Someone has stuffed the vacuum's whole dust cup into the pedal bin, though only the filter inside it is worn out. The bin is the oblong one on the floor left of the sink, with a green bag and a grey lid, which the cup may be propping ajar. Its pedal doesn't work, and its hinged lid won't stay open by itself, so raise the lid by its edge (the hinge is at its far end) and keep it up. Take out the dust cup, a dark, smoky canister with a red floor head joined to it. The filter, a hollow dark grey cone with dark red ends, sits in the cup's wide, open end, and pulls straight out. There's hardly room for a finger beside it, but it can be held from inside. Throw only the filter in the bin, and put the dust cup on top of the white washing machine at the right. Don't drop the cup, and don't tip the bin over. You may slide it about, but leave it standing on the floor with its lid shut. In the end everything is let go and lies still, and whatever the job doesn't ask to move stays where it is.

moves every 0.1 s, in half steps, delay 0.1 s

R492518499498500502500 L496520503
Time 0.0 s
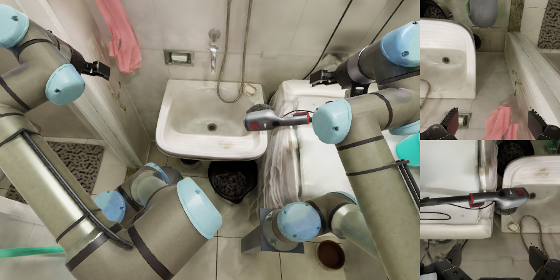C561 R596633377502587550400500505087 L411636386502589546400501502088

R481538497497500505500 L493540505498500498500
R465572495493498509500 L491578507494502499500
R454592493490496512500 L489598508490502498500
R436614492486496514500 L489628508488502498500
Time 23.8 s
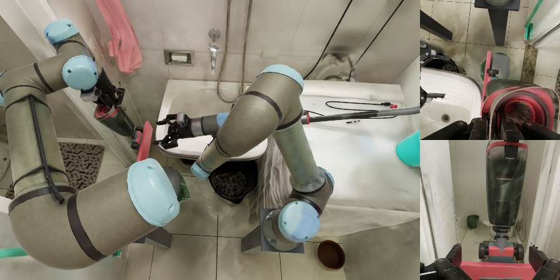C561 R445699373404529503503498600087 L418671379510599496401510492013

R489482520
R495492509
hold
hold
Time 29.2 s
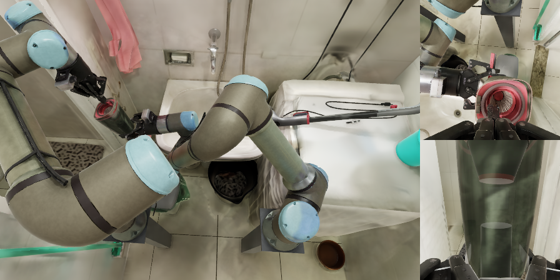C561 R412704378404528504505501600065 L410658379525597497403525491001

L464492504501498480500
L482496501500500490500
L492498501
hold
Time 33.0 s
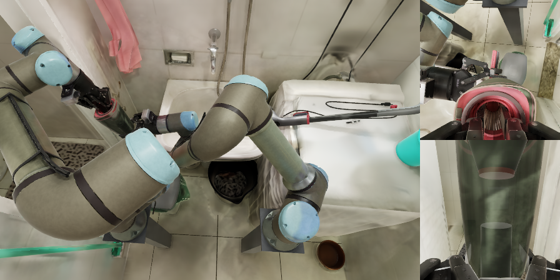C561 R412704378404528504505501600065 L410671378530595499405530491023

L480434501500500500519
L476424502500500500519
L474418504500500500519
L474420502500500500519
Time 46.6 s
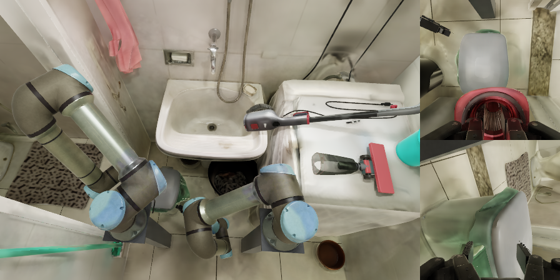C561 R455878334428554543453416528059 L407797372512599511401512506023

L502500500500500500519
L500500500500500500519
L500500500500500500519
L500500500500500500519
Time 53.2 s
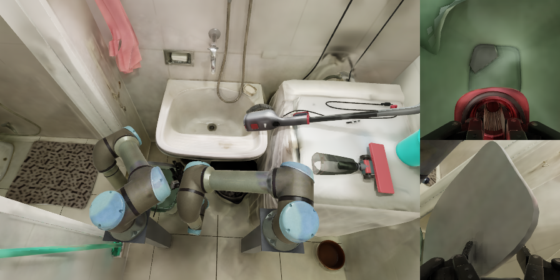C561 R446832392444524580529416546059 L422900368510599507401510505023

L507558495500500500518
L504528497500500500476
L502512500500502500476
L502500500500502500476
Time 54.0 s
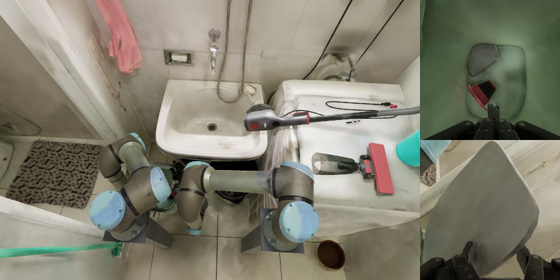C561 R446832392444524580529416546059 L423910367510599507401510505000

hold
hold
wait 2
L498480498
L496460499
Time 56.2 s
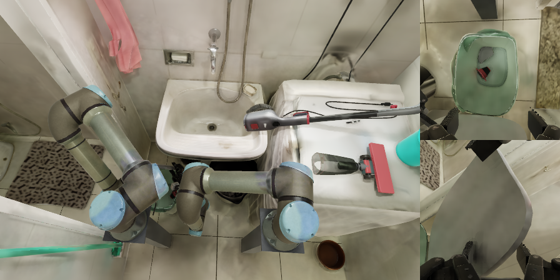C561 R445833388441524577527416547059 L413823370511599508401511505087

R480528398490472489500 L471376507506500499500
R476532398490470487500 L474390504506500499500
R477546404489472483500 L481422505
R478552408491472481500 L486442504
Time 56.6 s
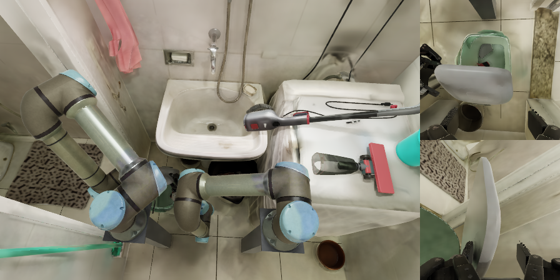C561 R442838370431533564512418556059 L408801371512599511401511505087

R480566420497472480500 L492474503
R484578426503472477500 L496488501
R486588437508474474500
R489592445512476472500
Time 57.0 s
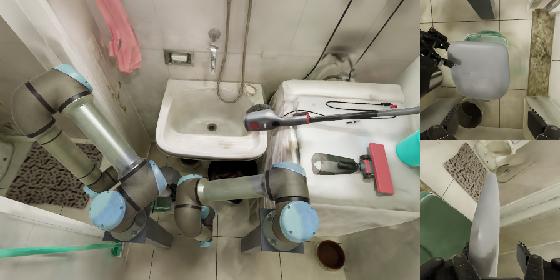C561 R438850356426543551492418557059 L407796372512599511401511505087

R494592458514478474500
R495588464514480476500
R497578470517482477500
R498572474519482477500
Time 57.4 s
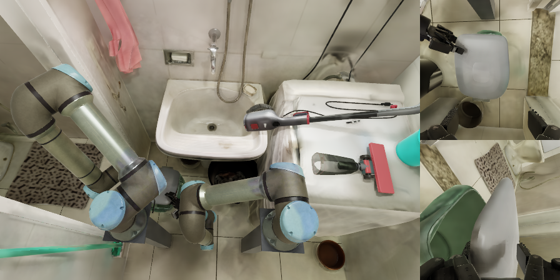C561 R437867348427551545471417547059 L406796372512599511401511505087

R499550480521482479500
R500534486524480482500
R508520485519486489500
R516520485511492494500
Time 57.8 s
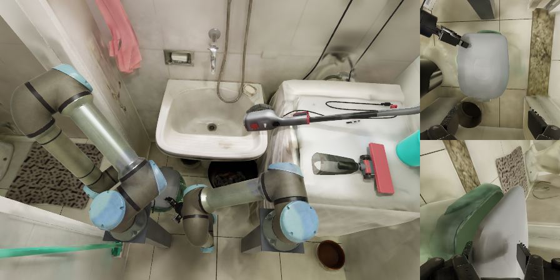C561 R437876344428555544456416532059 L406796372512599511401511506087

R528516482
R533514479
R552498468500500500528
R565484462500500500528
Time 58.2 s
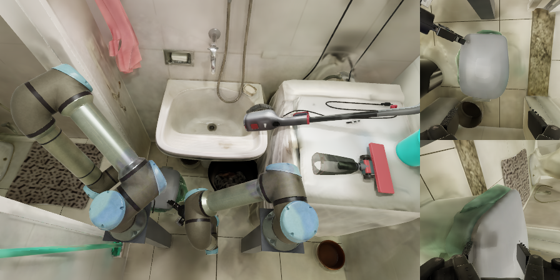C561 R442878341428554544454416528060 L406796372512599511401511506087

R571458459500500500526
R562440458500500500513
R547444466
R535456476
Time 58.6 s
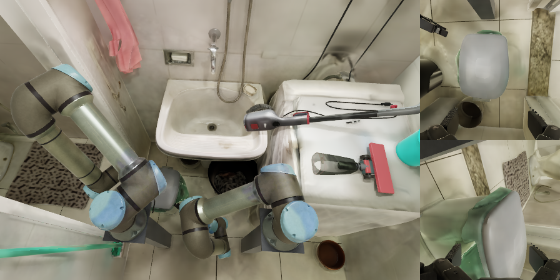C561 R455871333429555544453416528087 L406796372512599511401511506087

R515478490
R505488495
R496498499
R496498499
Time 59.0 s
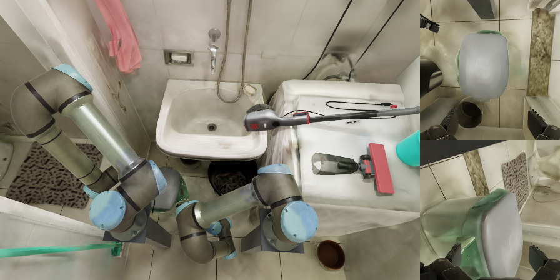C561 R458868331429555544453416528087 L406796372512599511401511506087

R496498499
hold
hold
hold
hold
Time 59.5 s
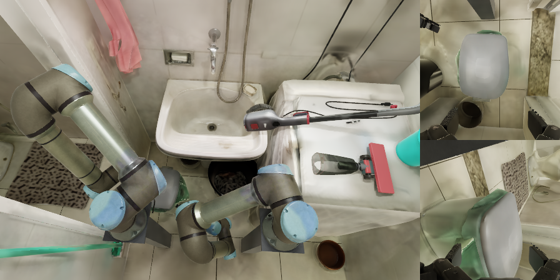C561 R457867331429555544453416528087 L406796372512599511401511506087

hold
hold
hold
hold
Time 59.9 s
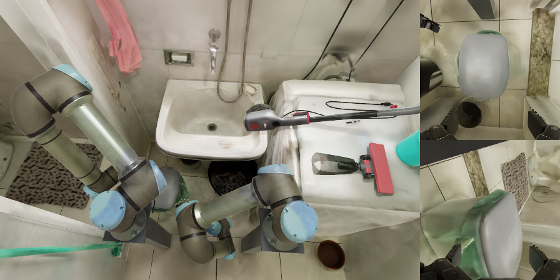C561 R457867331429555544453416528087 L406796372512599511401511506087

hold
hold
hold
hold
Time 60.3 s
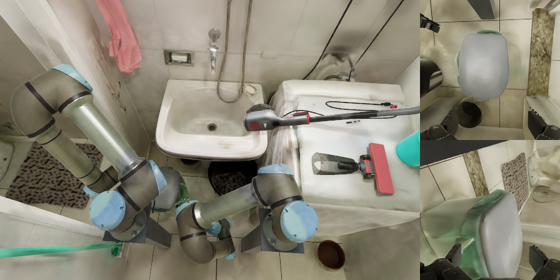C561 R457867331429555544453416528087 L406796372512599511401511506087

hold
hold
hold
hold
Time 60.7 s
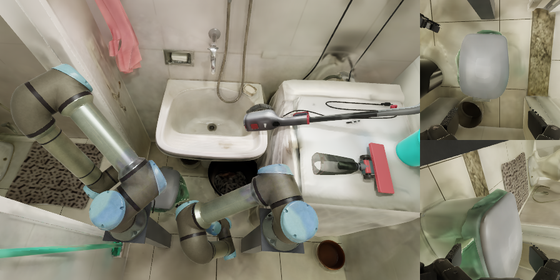C561 R457867331429555544453416528087 L406796372512599511401511506087

done
